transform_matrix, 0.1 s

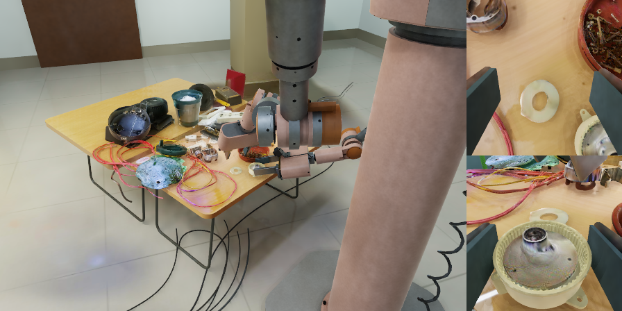R 419 -46 29, 78 56 -27, 58 -81 0, 52. L 485 -13 66, 48 -25 -84, -45 -89 1, 55. Camera -161 687 653, 58 -62 -53, -73 -69 0
right matrix: 0.220 0.581 0.783 0.419 0.159 -0.814 0.559 -0.046 0.962 0.002 -0.272 0.029; gripper: 0.052
left matrix: 0.755 -0.452 0.476 0.485 -0.376 -0.892 -0.251 -0.013 0.538 0.011 -0.843 0.066; gripper: 0.055

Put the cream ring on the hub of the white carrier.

right matrix: 0.224 0.582 0.782 0.416 0.166 -0.813 0.558 -0.047 0.960 0.005 -0.278 0.026; gripper: 0.047
left matrix: 0.751 -0.457 0.477 0.488 -0.386 -0.890 -0.244 -0.013 0.536 -0.001 -0.844 0.051
